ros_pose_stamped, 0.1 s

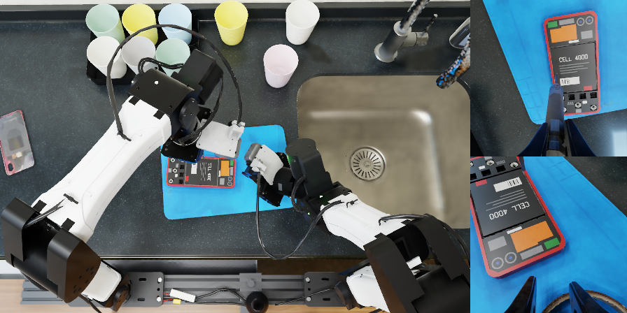R 250 -38 35, 33 70 -63, 90 -43 -1, 25. L 280 74 154, 2 -7 -100, -96 28 -4, 14. Camera 55 -14 887, 26 1 -96, 0 -100 -1
right_pose: {position: {x: 0.2499, y: -0.0377, z: 0.0349}, orientation: {x: -0.765, y: -0.480, z: -0.362, w: 0.230}}
right_gripper: {position: 0.0248}
left_pose: {position: {x: 0.2798, y: 0.0742, z: 0.1536}, orientation: {x: 0.601, y: -0.799, z: 0.032, w: 0.012}}
left_gripper: {position: 0.0136}

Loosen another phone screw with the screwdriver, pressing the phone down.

right_pose: {position: {x: 0.2549, y: -0.0033, z: 0.0407}, orientation: {x: -0.773, y: -0.467, z: -0.367, w: 0.225}}
right_gripper: {position: 0.0255}
left_pose: {position: {x: 0.2834, y: 0.1046, z: 0.1484}, orientation: {x: 0.547, y: -0.837, z: 0.017, w: -0.012}}
left_gripper: {position: 0.0000}
